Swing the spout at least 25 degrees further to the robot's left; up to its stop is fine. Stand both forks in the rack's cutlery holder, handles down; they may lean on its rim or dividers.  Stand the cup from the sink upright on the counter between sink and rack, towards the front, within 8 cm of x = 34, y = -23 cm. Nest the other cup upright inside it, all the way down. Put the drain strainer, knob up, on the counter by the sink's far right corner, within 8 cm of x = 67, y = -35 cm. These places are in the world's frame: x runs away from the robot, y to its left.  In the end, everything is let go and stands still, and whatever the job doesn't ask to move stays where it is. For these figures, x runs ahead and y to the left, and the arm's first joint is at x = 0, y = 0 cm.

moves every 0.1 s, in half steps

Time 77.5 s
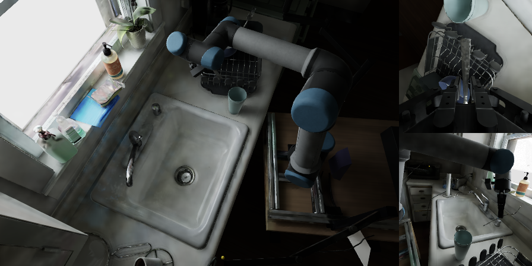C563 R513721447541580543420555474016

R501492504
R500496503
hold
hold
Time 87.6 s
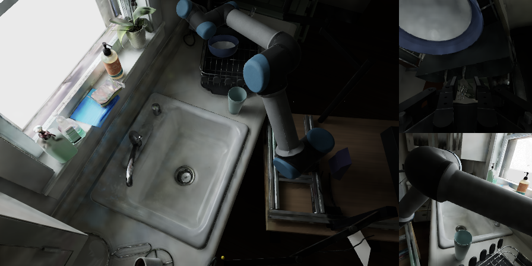C563 R523737528555567550424514563026

R295568235451428508500
R347550291463444506500
R317566203450424507500
R361548263461440505500
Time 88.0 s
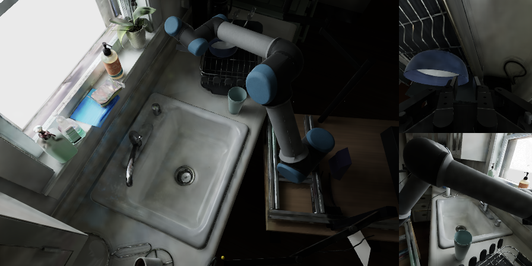C563 R502745500539578549410521538026

R400534316471454504500
R383548233460436503500
R414536286469448504500
R392558164453420504500
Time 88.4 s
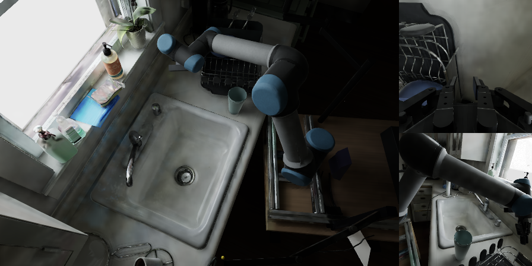C563 R488751473527585545404524512026

R419544225461436505500
R443532286471450504500
R449544205460432503500
R466532267470446502500
